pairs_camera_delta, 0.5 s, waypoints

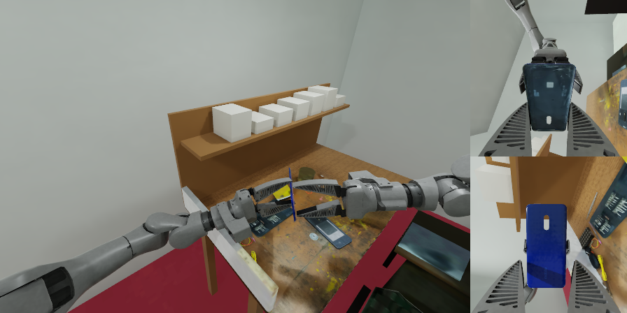R 183 125 542, -94 12 31, 25 86 44, 95. L 162 109 578, 94 -32 9, 25 86 43, 74. Base. Camera 618, 0 -87 -50

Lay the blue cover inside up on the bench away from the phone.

R: position x=+38 y=+6 z=-1 rotation rx=+4.6 ry=-1.2 rz=-8.3 grip=-45 | L: position x=-10 y=+18 z=+8 rotation rx=+1.4 ry=-5.3 rz=+8.1 grip=-41 | base forward=+0 left=+0 turn_left=+0.0
